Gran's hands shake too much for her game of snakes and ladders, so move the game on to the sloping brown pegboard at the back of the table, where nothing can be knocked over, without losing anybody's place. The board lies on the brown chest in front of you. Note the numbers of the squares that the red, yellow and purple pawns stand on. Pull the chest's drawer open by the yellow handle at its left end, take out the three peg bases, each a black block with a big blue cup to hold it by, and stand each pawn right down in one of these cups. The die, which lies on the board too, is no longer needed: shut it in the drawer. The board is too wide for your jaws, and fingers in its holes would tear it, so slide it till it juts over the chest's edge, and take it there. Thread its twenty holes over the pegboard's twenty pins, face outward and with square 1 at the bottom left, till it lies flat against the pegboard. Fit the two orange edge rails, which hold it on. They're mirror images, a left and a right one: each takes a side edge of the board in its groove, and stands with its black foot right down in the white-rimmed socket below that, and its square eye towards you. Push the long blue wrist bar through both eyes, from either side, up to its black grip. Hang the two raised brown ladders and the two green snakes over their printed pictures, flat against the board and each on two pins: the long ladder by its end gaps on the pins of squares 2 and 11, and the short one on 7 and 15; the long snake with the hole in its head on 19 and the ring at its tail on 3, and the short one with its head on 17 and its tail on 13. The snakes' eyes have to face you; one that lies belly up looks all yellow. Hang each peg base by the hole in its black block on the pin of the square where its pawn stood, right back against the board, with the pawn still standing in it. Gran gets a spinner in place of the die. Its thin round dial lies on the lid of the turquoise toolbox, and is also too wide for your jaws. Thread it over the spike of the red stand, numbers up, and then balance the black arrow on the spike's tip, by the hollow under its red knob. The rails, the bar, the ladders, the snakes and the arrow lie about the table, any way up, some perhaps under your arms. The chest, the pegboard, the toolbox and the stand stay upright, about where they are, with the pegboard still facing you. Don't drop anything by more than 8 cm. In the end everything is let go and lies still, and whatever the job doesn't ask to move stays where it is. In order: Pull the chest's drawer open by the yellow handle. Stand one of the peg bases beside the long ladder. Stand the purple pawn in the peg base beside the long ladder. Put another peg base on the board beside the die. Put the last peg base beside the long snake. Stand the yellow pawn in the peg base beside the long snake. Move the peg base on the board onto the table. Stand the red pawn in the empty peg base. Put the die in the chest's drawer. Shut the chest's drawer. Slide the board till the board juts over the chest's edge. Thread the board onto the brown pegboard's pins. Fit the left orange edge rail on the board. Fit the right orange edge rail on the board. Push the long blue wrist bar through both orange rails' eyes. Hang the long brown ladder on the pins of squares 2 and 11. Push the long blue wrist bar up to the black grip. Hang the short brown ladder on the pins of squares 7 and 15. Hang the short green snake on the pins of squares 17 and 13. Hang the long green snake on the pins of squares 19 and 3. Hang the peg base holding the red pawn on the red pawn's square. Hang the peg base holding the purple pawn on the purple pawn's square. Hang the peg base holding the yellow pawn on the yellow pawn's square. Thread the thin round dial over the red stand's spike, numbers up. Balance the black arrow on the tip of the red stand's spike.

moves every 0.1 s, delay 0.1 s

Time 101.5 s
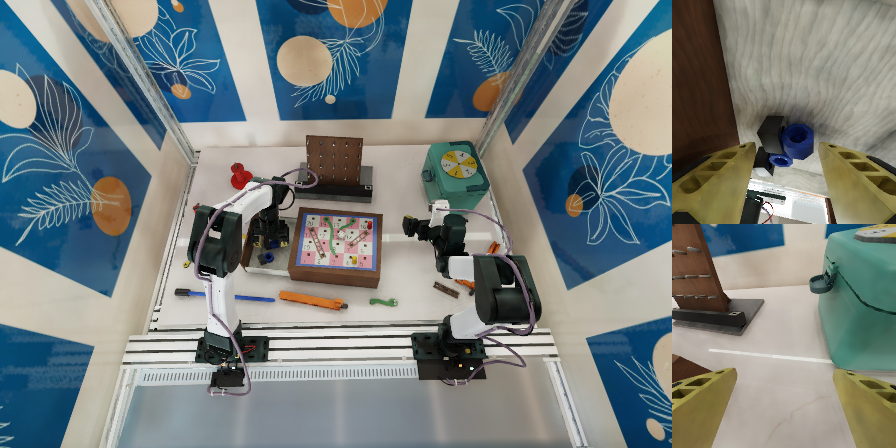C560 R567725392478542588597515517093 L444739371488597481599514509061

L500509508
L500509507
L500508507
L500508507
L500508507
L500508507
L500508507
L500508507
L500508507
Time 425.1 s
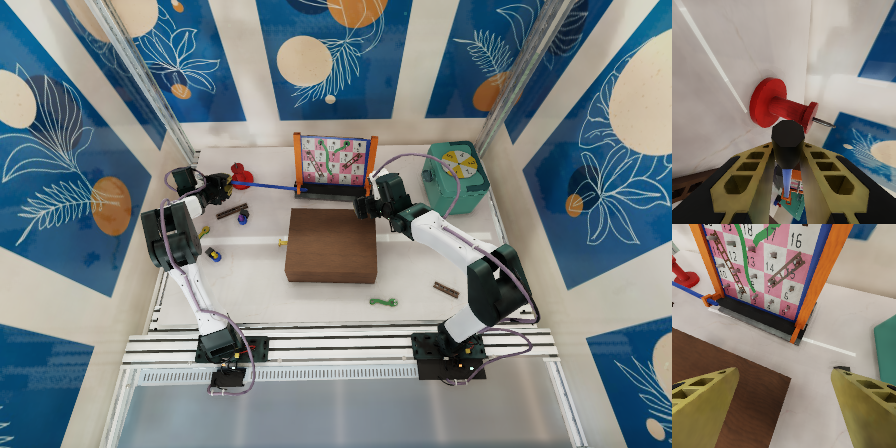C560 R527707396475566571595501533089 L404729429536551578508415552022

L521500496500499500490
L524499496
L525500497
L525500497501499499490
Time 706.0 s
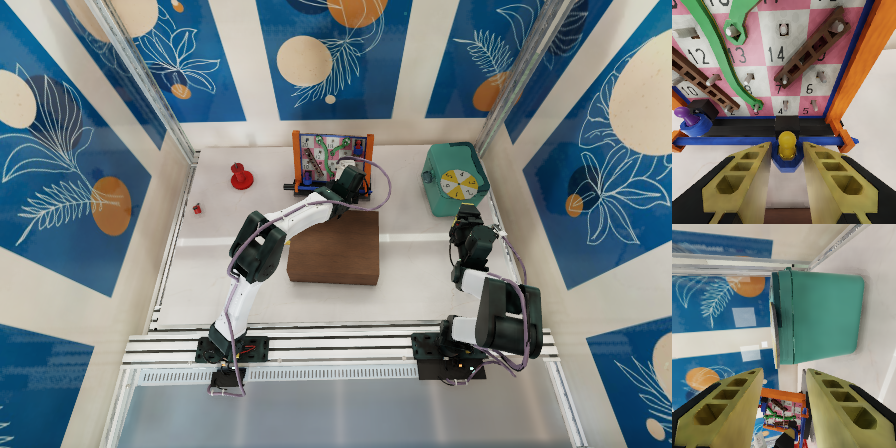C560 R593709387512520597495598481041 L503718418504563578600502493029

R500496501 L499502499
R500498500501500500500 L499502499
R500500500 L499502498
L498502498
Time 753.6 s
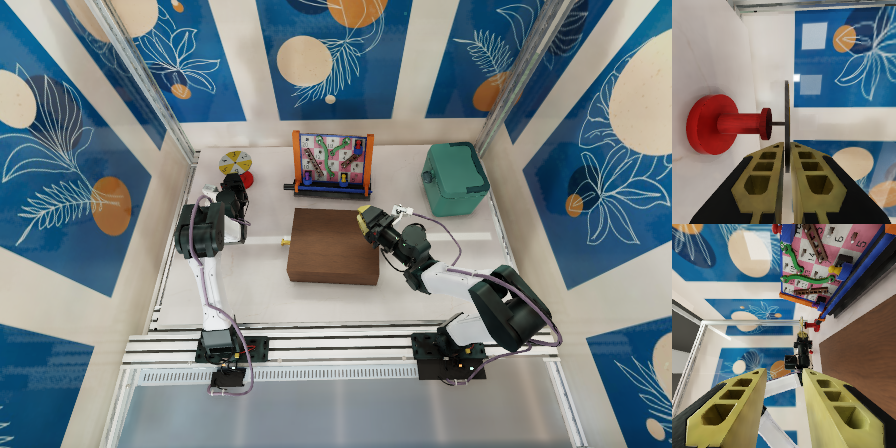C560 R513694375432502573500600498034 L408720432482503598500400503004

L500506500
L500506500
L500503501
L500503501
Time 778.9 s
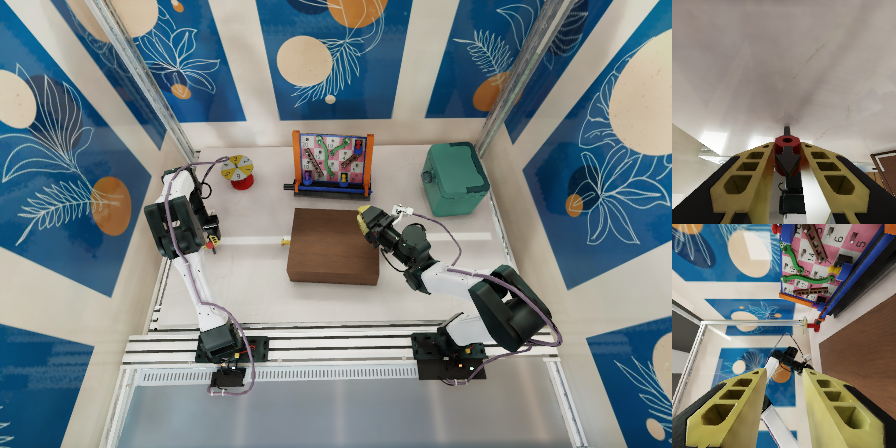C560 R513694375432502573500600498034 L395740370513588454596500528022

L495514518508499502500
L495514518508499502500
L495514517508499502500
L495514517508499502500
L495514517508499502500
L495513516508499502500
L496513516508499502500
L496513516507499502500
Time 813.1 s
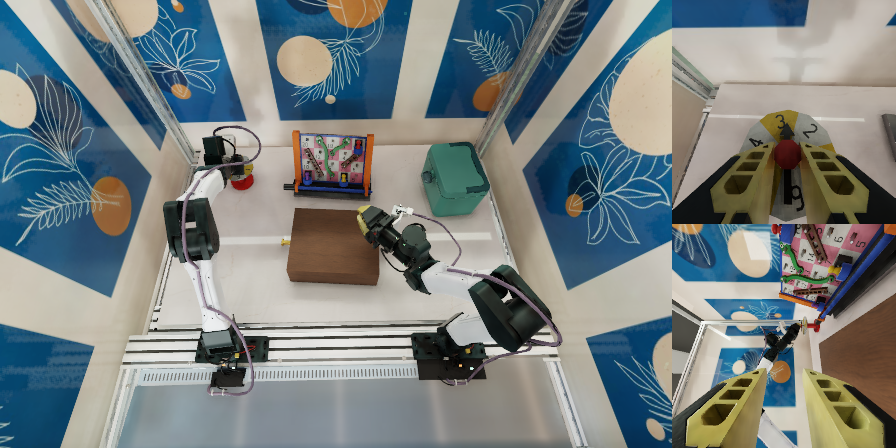C560 R513694375432502573500600498034 L407718445495564576600501506022

L500504502
L500504502
L500504502
L500503501
hold
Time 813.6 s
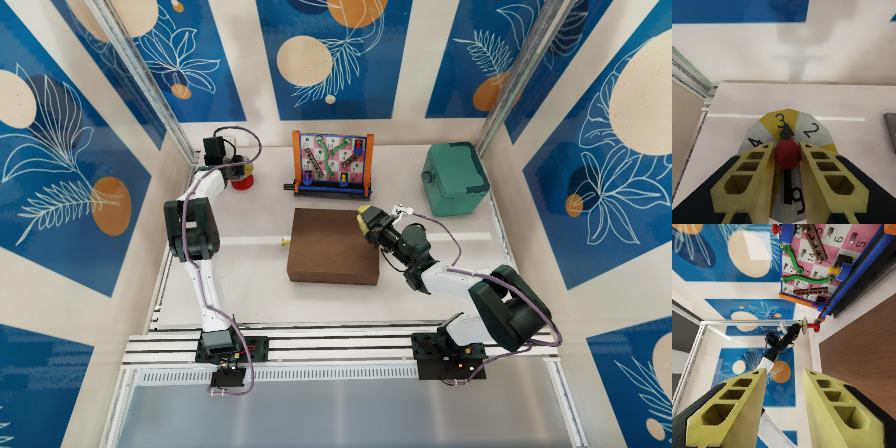C560 R513694375432502573500600498034 L407720445495565576600501506022

hold
hold
hold
L500498501
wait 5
L500499501500500500531
L500499501500501500531
L500499501500501500524
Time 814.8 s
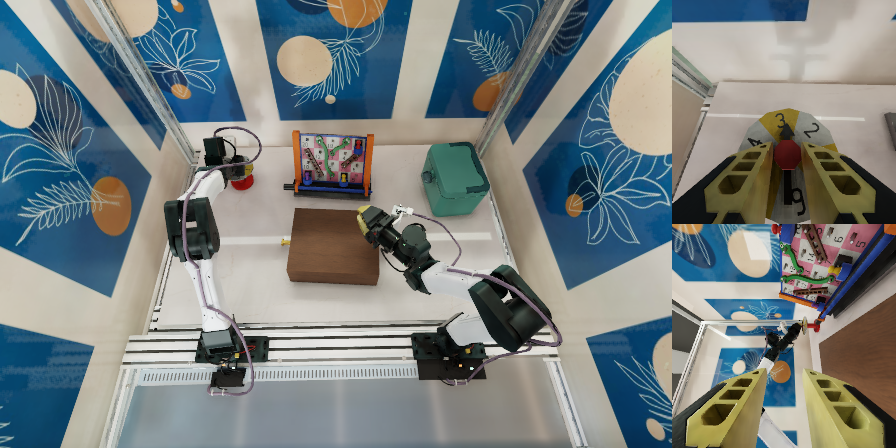C560 R513694375432502573500600498034 L407720445495565576600501506039

L500497501
L501496501
L501495501
L500487500502500500500
L500478500504500500500
L500469500506500500500
L501459499507501500500
L502447486508501501500
L504435473509501501500
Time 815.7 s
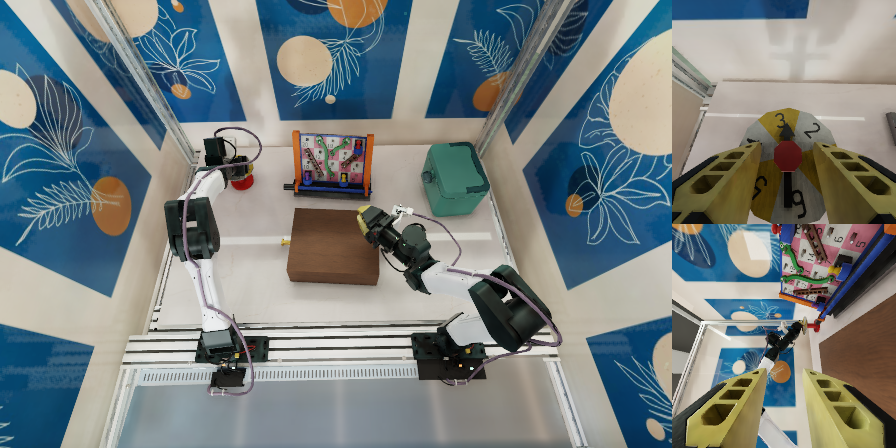C560 R513694375432502573500600498034 L407720445495565576600501506051

L506441459507500500500
L506457455504500500500
L506478458500500500500
L504492470
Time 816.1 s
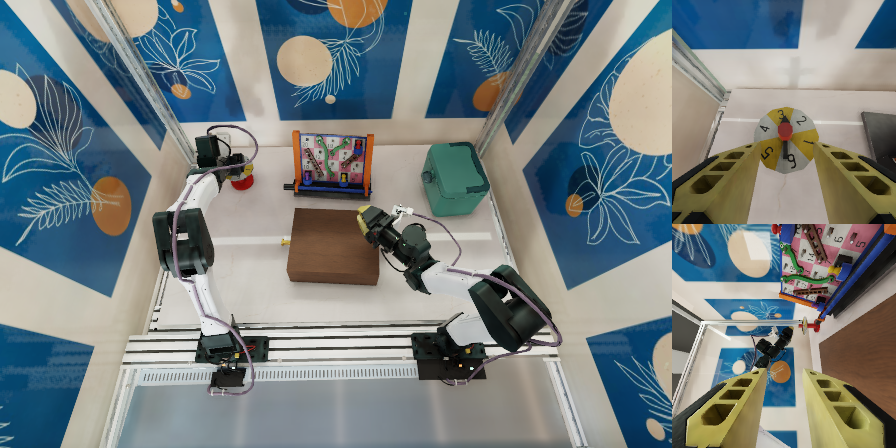C560 R513694375432502573500600498034 L409707435495561579600501506051

L503496474498501499500
L503493475498501499500
L504489474
L504485475500500500500
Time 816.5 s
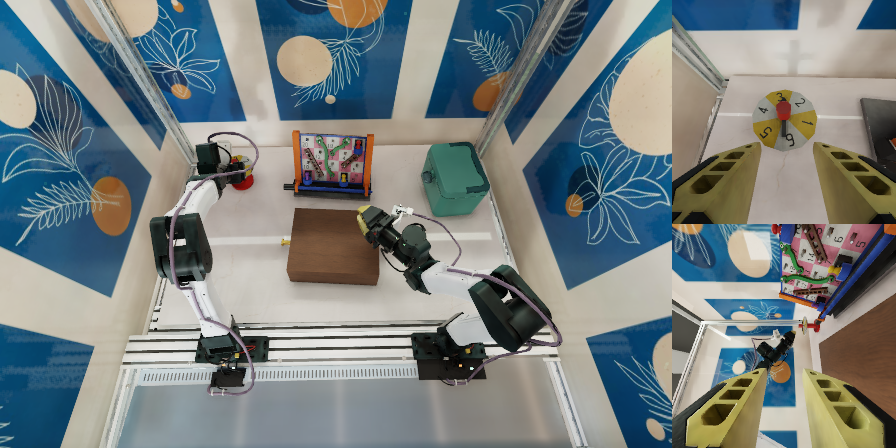C560 R513694375432502573500600498034 L410710429495565576600501506051

L504486478
L503488480
L503490480500500500500
L502490481
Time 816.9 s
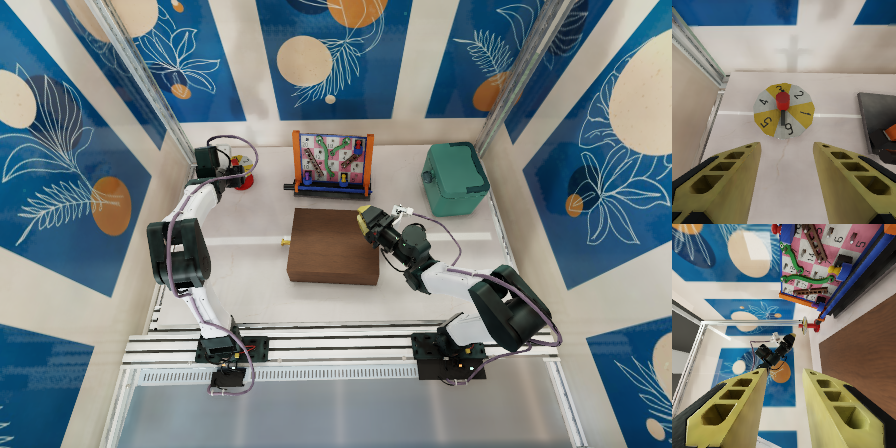C560 R513694375432502573500600498034 L410710425495566575600501506051

L502489482500501500500
L502488483
L502488486
L502489488
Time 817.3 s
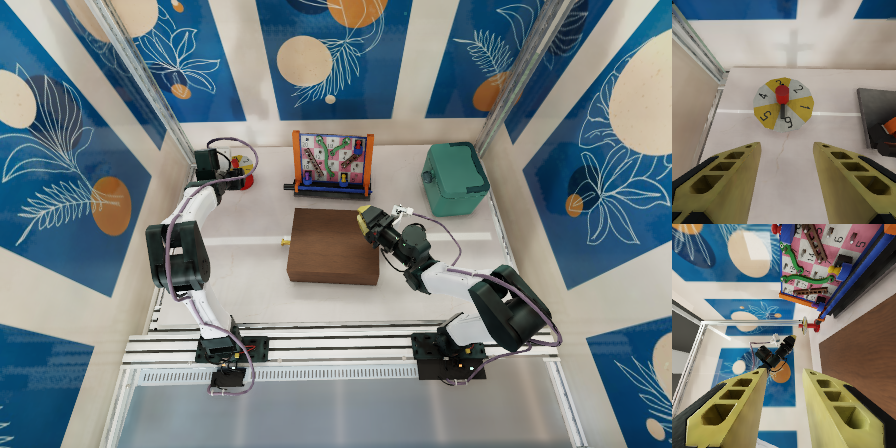C560 R513694375432502573500600498034 L410710422495567574600500506051

L502489488
L502489489
L502489489
L502489489
L502489489
L502489489
L502489489
L501489489
L501489491
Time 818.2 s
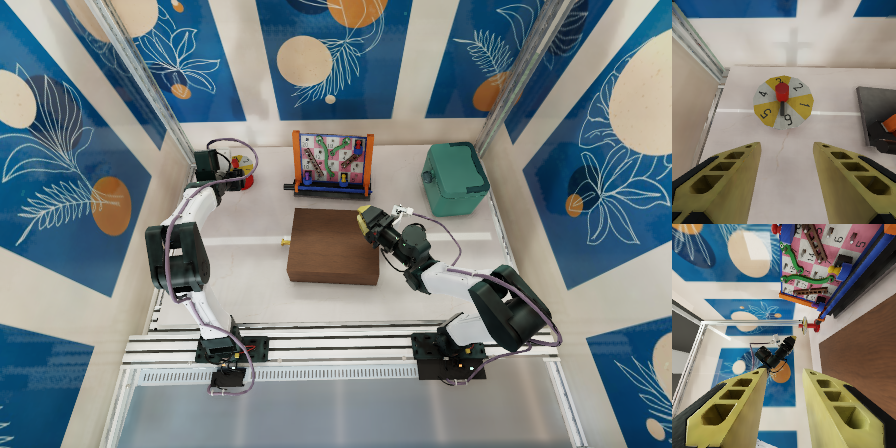C560 R513694375432502573500600498034 L410710421495567574600500506051

L501491495
L501497497
L501499497
L500499497
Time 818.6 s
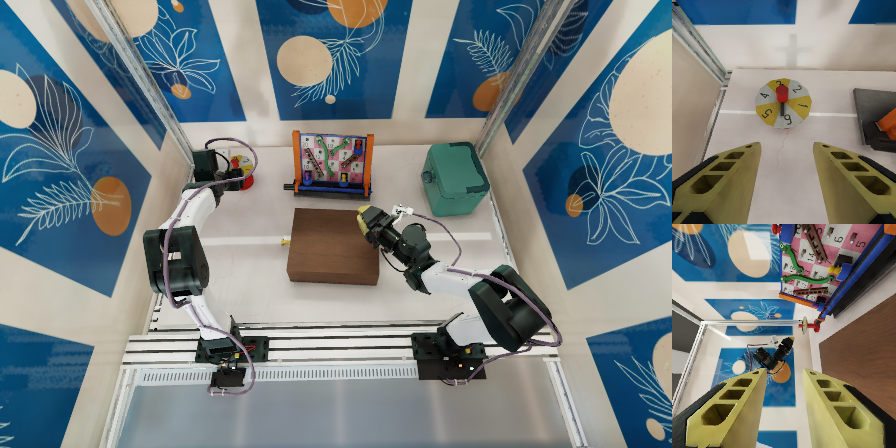C560 R513694375432502573500600498034 L411707420495566575600500506051

L500499497
L500499497
L501499497
L501499497
L501499497
L500498497
L500498498
L500498498
L500497499
L500497499
L501497499
L501497499
L500497499
L500497499
L500497499
L501497499
L500497499
L501497499
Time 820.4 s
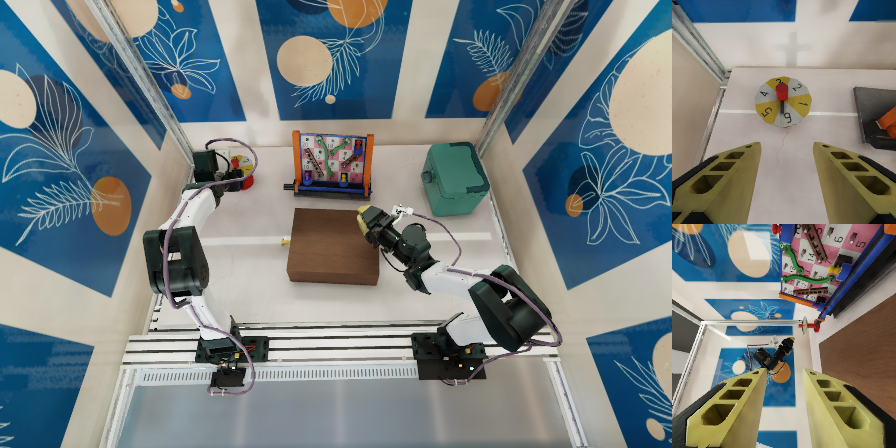C560 R513694375432502573500600498034 L411707420495566575600501506051

hold
hold
hold
hold
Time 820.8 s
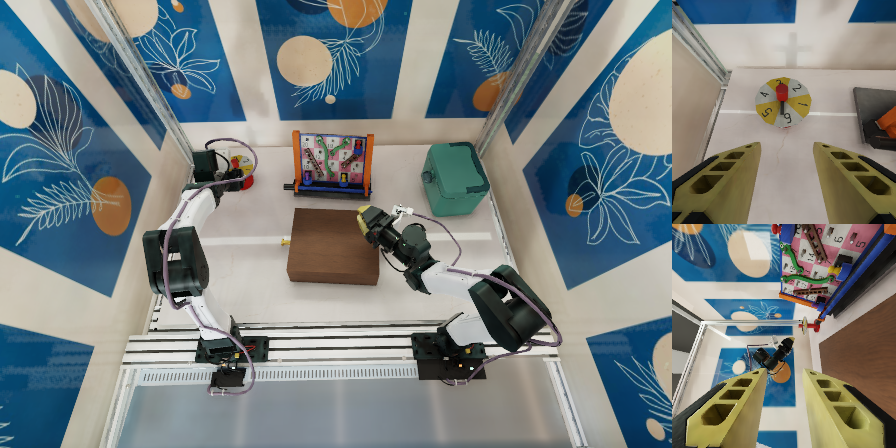C560 R513694375432502573500600498034 L411707420495566575600501506051

done
